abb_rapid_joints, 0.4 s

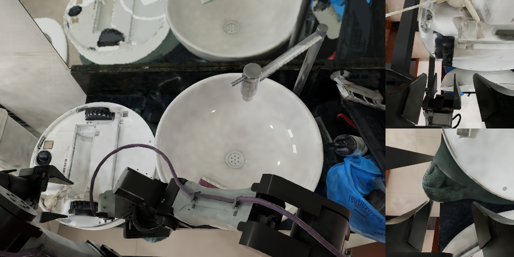R joints 69 113 65 -13 -10 -24, 138 169 107, 1 51 -86, 100 7 6, 68. L joints 56 105 62 -65 11 -31, 160 377 155, 0 -34 -94, 100 -2 0, 74. Camera -2 7 930, 41 8 -91, 3 -100 -7
T_ROB_R: MoveAbsJ [69.1,113.4,65.1,-12.5,-9.8,-23.8], vmax, fine, tool0;
T_ROB_R: g_MoveTo 67.7;
T_ROB_L: MoveAbsJ [56.1,104.7,62.5,-64.5,10.8,-31.5], vmax, fine, tool0;
T_ROB_L: g_MoveTo 74.2;

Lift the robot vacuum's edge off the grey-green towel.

T_ROB_R: MoveAbsJ [69.7,114.3,66.9,-11.5,-10.6,-23.8], vmax, fine, tool0;
T_ROB_R: g_MoveTo 66.5;
T_ROB_L: MoveAbsJ [55.8,104.7,62.5,-65.1,10.5,-31.6], vmax, fine, tool0;
T_ROB_L: g_MoveTo 73.2;
